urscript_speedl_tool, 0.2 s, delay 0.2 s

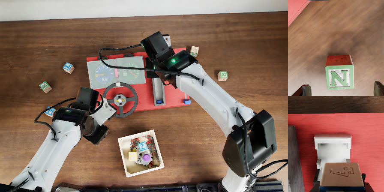R 60 734 394, -6 86 51, 99 0 11, 29. L -156 827 183, 8 99 10, 81 0 -59, 53. Camera 895, 1 93 36, 100 -1 0

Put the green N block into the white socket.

speedl(in_tool([-0.001, -0.001, 0.035, 0.01, 0.02, 0.03]), a=5) # right
rq_move(255) # right
speedl(in_tool([0.001, 0.001, 0.035, 0.00, 0.00, 0.00]), a=5) # left
rq_move(116) # left
